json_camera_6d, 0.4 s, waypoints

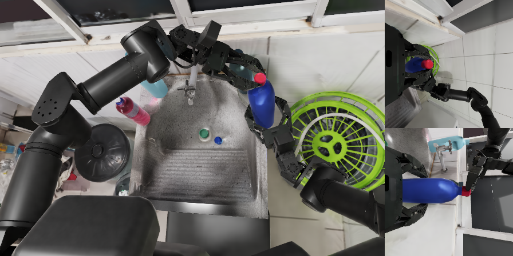R 223 -96 857, -25 -88 40, 93 -33 -15, 76. L 191 -137 734, 92 36 17, -33 93 -18, 31. Camera 948, -22 -26 -94
{"right": {"position": [0.223, -0.096, 0.857], "rotation": [-0.264, -0.333, -0.905, 0.931, -0.332, -0.150], "gripper": 0.076}, "left": {"position": [0.191, -0.137, 0.734], "rotation": [0.224, -0.110, -0.968, -0.329, 0.927, -0.182], "gripper": 0.031}}

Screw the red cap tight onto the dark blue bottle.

{"right": {"position": [0.223, -0.095, 0.858], "rotation": [-0.266, -0.332, -0.905, 0.930, -0.334, -0.151], "gripper": 0.061}, "left": {"position": [0.189, -0.138, 0.739], "rotation": [0.235, -0.108, -0.966, -0.324, 0.928, -0.182], "gripper": 0.020}}
